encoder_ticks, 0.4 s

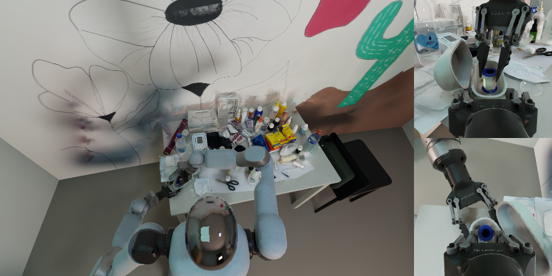R joints 21 88 -91 76 62 -25 -31, 403 186 63, -12 44 -89, 96 27 0, 29. L joints 94 -51 -28 -96 -22 -4 36, 406 183 24, 63 -69 -37, -74 -67 0, 61. Camera -101 19 1410, 53 -1 -85, 0 -100 1
2282,3054,1014,2915,2751,1768,1692,29,3113,1465,1733,960,1800,1999,2459,61

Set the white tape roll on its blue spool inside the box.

2262,3066,1019,2888,2718,1773,1668,18,3113,1465,1733,960,1800,1999,2459,45
